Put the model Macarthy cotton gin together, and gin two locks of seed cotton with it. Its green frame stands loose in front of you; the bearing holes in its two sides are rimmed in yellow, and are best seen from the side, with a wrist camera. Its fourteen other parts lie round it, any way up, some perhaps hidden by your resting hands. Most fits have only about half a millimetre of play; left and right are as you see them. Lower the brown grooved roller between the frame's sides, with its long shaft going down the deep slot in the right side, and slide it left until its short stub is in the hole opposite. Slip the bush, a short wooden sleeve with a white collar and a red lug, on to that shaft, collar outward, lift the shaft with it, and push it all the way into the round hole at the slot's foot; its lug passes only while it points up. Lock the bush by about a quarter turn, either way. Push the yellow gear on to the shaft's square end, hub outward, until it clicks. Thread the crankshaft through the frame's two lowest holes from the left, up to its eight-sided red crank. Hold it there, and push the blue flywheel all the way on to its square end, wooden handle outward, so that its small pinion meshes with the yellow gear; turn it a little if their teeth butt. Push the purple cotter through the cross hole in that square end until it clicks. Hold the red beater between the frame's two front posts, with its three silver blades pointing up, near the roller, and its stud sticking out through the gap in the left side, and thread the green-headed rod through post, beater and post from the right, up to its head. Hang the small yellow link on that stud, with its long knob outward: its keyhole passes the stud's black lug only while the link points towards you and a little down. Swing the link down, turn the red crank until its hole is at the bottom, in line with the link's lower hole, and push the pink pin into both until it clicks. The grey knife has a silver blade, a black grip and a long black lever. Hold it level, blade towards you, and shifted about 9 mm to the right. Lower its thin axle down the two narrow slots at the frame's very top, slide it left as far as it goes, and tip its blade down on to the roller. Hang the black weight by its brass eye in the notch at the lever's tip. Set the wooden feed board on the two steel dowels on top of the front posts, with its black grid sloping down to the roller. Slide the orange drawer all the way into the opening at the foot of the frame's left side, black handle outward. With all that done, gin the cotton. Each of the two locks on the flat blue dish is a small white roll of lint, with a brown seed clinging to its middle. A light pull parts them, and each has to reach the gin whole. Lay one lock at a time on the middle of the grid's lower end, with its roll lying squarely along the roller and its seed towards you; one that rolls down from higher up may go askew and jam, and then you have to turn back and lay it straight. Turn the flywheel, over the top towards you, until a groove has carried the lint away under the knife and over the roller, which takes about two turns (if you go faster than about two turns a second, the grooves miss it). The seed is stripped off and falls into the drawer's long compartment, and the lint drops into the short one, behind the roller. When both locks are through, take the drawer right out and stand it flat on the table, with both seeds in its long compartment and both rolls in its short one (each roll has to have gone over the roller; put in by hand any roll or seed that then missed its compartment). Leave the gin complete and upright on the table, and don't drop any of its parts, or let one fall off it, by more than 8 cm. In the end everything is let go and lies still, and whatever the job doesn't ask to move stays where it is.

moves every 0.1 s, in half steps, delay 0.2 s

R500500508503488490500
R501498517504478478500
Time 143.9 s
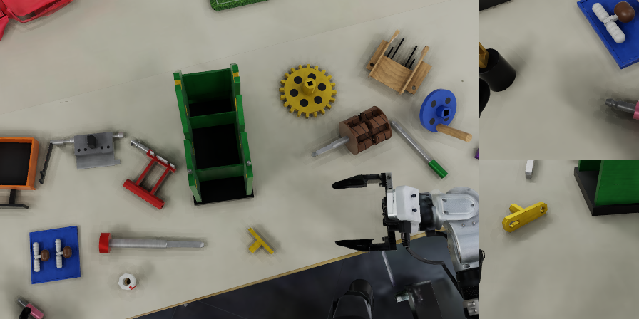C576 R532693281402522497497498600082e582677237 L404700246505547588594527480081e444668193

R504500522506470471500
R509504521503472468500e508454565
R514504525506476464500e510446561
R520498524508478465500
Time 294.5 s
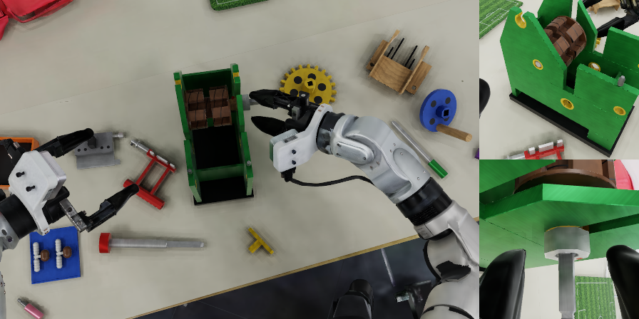C576 R500680320416535541491416553041e568668265 L456655292571533562566501424081e436639219

R493506510
R491504510
R493504509
R499502504
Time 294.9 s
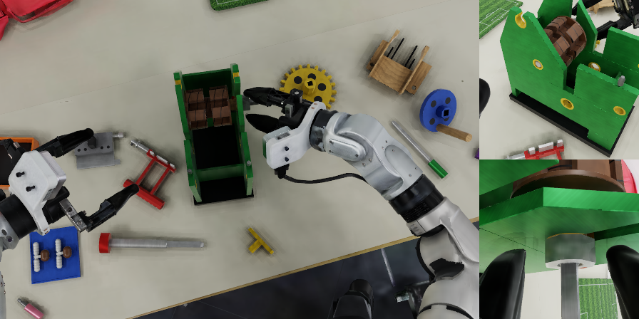C576 R498681321416535541491416553041e566668266 L456655292571533562566501424081e436639219

R503500503
R503498503
R503498503
R503498503
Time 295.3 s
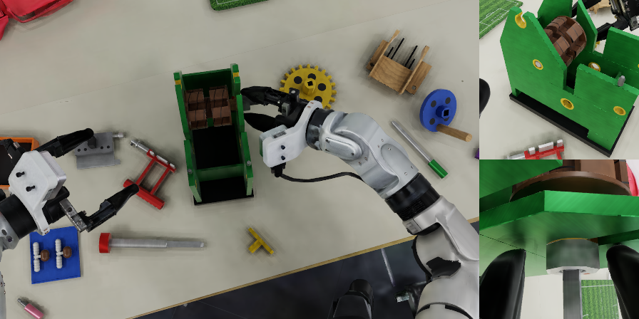C576 R497681321416535541491416553041e565668267 L456655292571533562566501424081e436639219

R503498503
hold
hold
hold
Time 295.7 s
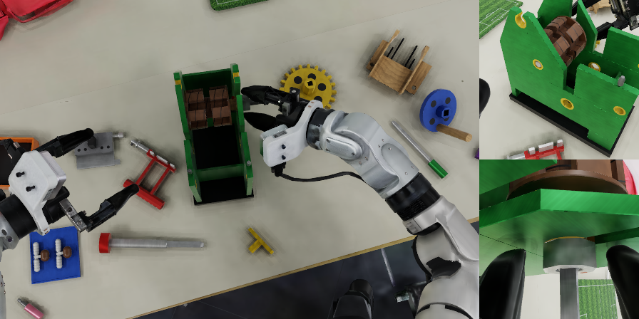C576 R497681322416535542491415553041e565668267 L456655292571533562566501424081e436639219

hold
R500500500500500500460
R500500500500500500460
R500500500500500500472
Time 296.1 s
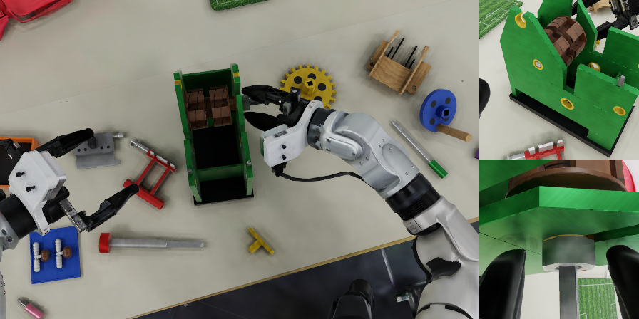C576 R497681322416534542491415553034e565668266 L456655292571533562566501424081e436639219

R501502498500498500476
R499502498500498500476
R501502498498500499476
hold
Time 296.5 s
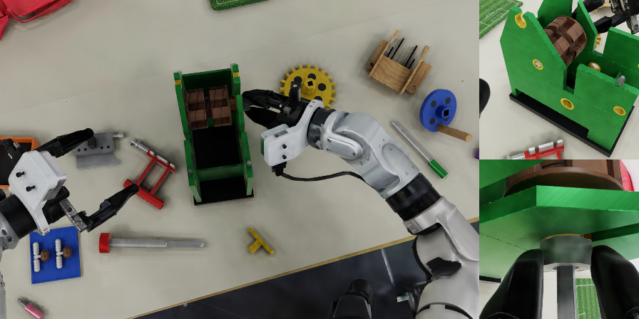C576 R498681322416534542492415552024e565668266 L456655292571533562566501424081e436639219

hold
hold
hold
R501502498488500497490
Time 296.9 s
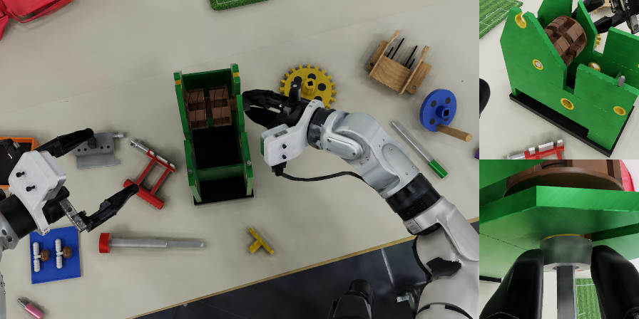C576 R498681322416534542492415552024e565668267 L456655292571533562566501424081e436639219

R501500498478500496490
R501500498470500496490
R500500500468500495490
R500500500478500498490
R500500500487500501490
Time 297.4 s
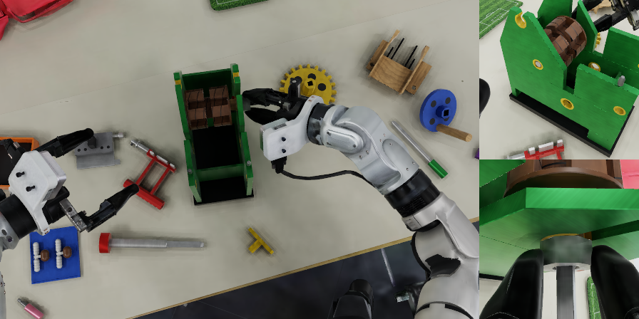C576 R498681322417542537489424564024e564667268 L456655292571533562566501424081e436639219

hold
hold
hold
hold
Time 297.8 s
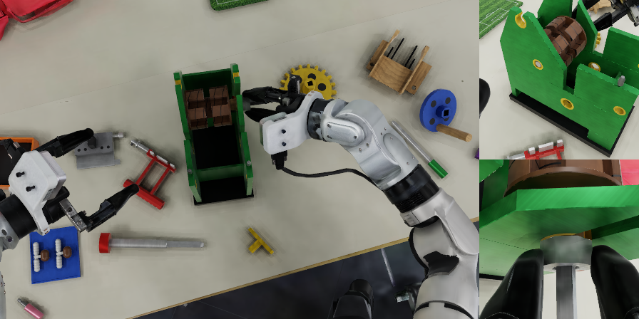C576 R498681322417544535489427567024e564666269 L456655292571533562566501424081e436639219

R500498500500500500514
R500500500500500500510
R500498500500500500508
R499496502
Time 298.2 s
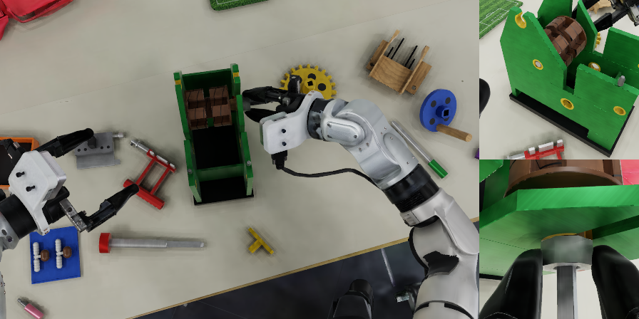C576 R498681321417545533488428568033e564666269 L456655292571533562566501424081e436639219

hold
hold
R529494500
R558494500
R550492500
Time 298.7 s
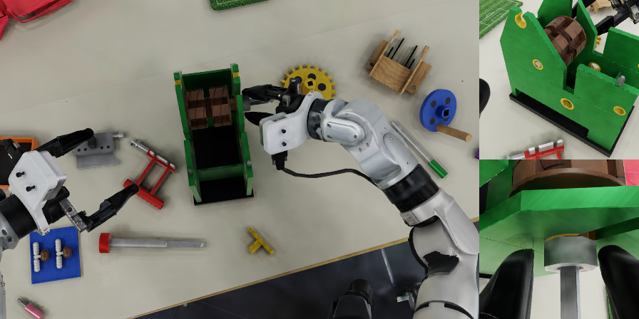C576 R499681321417545534489428568033e565666268 L456655292571533562566501424081e436639219

R545486496508494494500
R557486496512490487500
R554490499519488476516
R529492500522484473516
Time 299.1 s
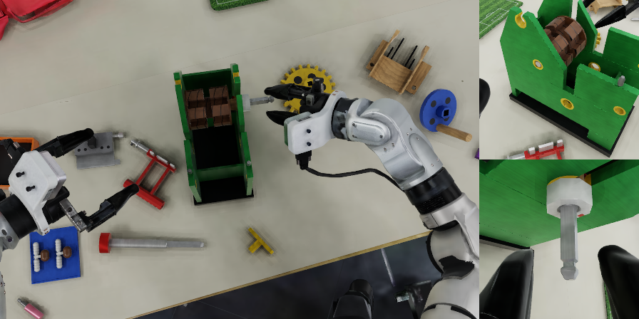C576 R508680321418546534486426566033e569664267 L456655292571533562566501424081e436639219

R518496503526484466509
R521500506527484464500
R523504507527484464500
R523504507525486463500
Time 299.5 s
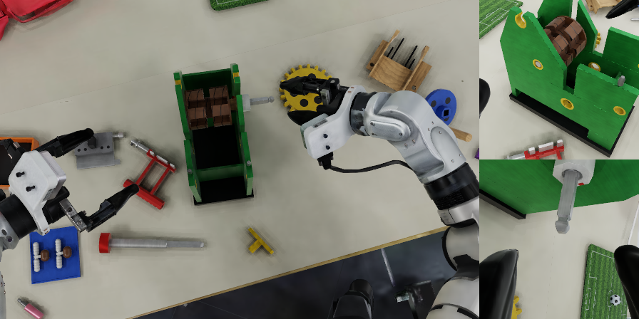C576 R514678322424555534466421552048e572660267 L456655292571533562566501424081e436639219

R523506507526486462500
R523506509527486462500
R521508508527484464500
R523512509525484463500
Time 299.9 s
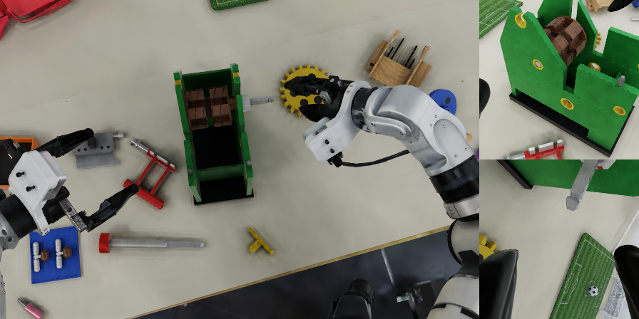C576 R516677322432563537449423537048e572656268 L456655292571533562566501424081e436639219

R523512509525486463500
R523514509525486463500
R521518508526484462500
R521520508526484462500
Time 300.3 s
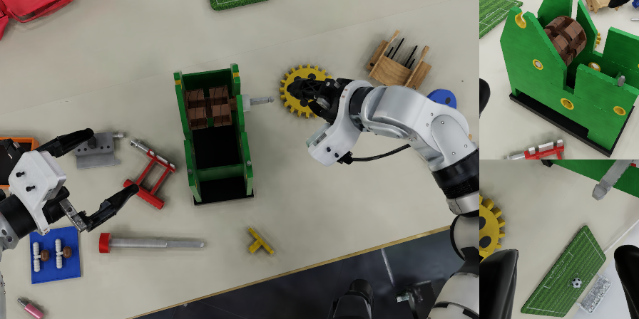C576 R519678323441570540431431519048e572654269 L456655292571533562566501424081e436639219

R523526507524484461500
R525528507522486460500
R524532509522486459500
R526534510522488459500
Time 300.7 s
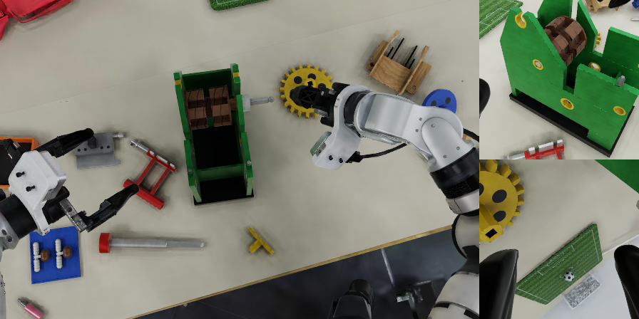C576 R521682324454576545415448501048e572652270 L456655292571533562566501424081e436639219

R528536510522488459500
R524534509522488460500
R519524507515492471500
R514522508513492475500
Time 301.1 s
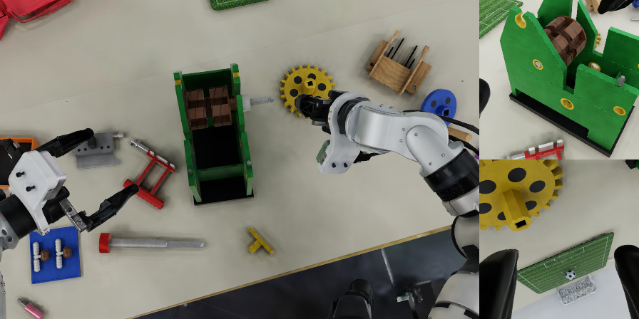C576 R525688325468579552406469488048e572652270 L456655292571533562566501424081e436639219

R514522508513492477500
R514522508515492475500
R511516505511494482500
R511514505511496484500
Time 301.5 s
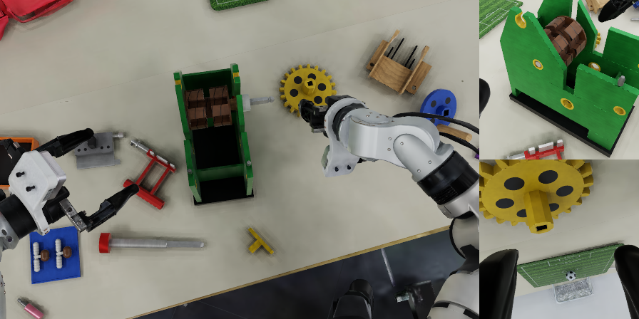C576 R527691325475579556403484481048e571653270 L456655292571533562566501424081e436639219

R510514507511496484500
R512516508512494481500
R512518508512494479500
R510512507508496486500
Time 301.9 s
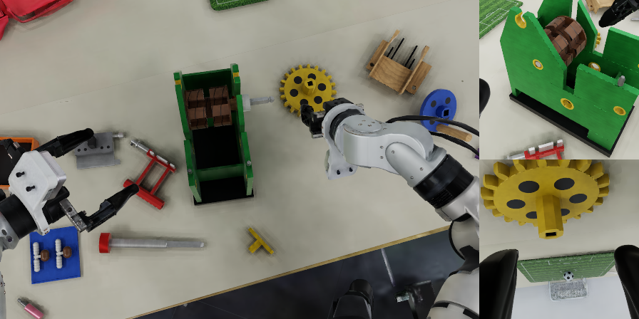C576 R528694325479578559403492477048e571653270 L456655292571533562566501424081e436639219

R507506506506500493500
R507502506
R507502506
R507502506
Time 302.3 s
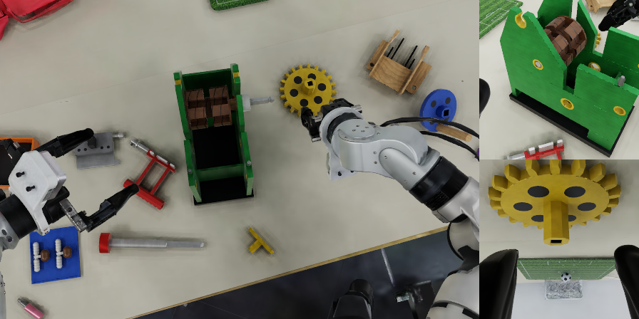C576 R528695326482577562404499474048e571654270 L456655292571533562566501424081e436639219

R507502506
R505500504
hold
hold
